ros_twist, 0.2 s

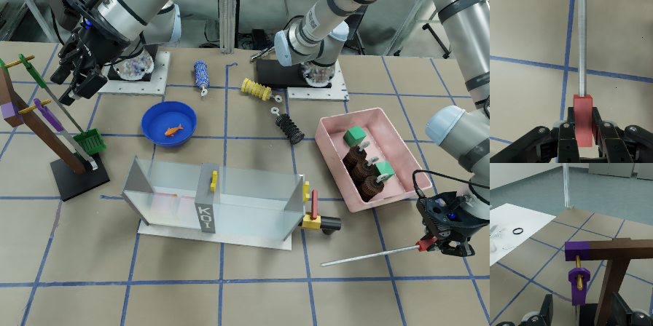R 471 -330 377, 44 -71 -54, -85 -52 0, 64. L 728 502 162, 21 4 -98, -97 -11 -21, 20. Camera 874 6 796, -50 7 -87, 2 100 7

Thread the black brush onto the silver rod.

right_twist: {linear: {x: 0.000, y: 0.000, z: 0.000}, angular: {x: 0.00, y: 0.00, z: 0.00}}
right_gripper: {position: 0.065}
left_twist: {linear: {x: -0.067, y: -0.192, z: 0.207}, angular: {x: 0.21, y: -0.50, z: -0.02}}
left_gripper: {position: 0.000}
